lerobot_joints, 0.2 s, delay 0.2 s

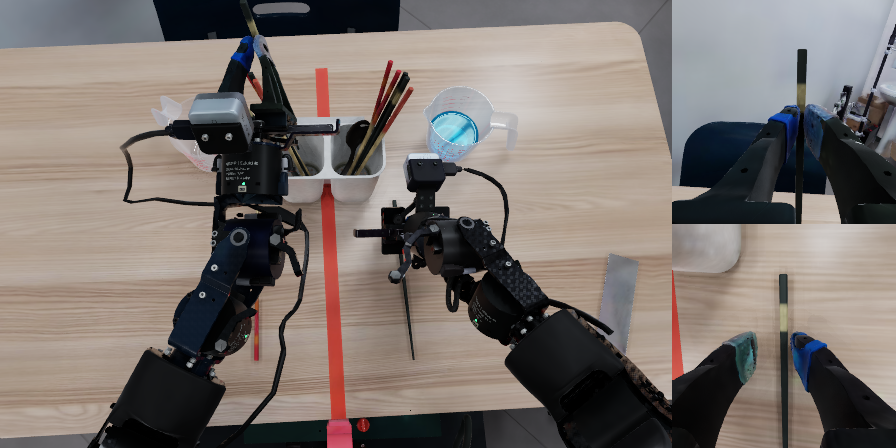R joints 27 23 -48 63 55 -22 -39, 348 -99 32, 41 16 -90, 3 -99 -16, 21. L joints -21 -7 32 79 -26 23 -17, 450 67 318, 96 -6 26, -10 -98 17, 5. Camera 140 7 754, 28 -2 -96, -5 -100 1
{"right_j1.pos": 27.3, "right_j2.pos": 22.9, "right_j3.pos": -47.6, "right_j4.pos": 62.5, "right_j5.pos": 54.7, "right_j6.pos": -21.9, "right_j7.pos": -39.4, "right_grip.pos": 23, "left_j1.pos": -20.9, "left_j2.pos": -6.8, "left_j3.pos": 31.8, "left_j4.pos": 78.8, "left_j5.pos": -26.0, "left_j6.pos": 22.7, "left_j7.pos": -17.4, "left_grip.pos": 5}

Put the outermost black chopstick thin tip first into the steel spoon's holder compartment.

{"right_j1.pos": 27.2, "right_j2.pos": 21.2, "right_j3.pos": -47.6, "right_j4.pos": 57.2, "right_j5.pos": 54.9, "right_j6.pos": -18.3, "right_j7.pos": -36.4, "right_grip.pos": 24, "left_j1.pos": -19.7, "left_j2.pos": -3.2, "left_j3.pos": 32.0, "left_j4.pos": 64.6, "left_j5.pos": -27.2, "left_j6.pos": 17.8, "left_j7.pos": -30.2, "left_grip.pos": 0}
